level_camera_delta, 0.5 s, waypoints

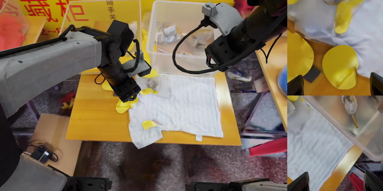R 193 331 282, -5 94 35, 81 -17 56, 64. L -66 482 269, 17 98 9, 57 -2 -82, 75. Camera 551, -2 89 45, 100 2 0

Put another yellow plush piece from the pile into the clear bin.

R500500500500500500501 L506559490495519503499
